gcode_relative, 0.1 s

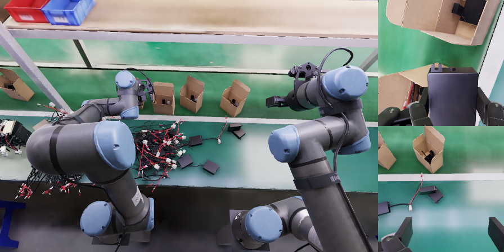R 375 -362 442, 49 1 -87, 0 -100 -1, 88. L 628 259 172, 46 5 -88, -85 -23 -46, 54. Camera -91 -30 1015, 54 1 -84, 3 -100 1

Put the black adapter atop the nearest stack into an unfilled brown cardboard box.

T2 G91 G1 X0.8 Y-28.0 Z0.7 A0.8 B-1.5 C-3.9 S13.3
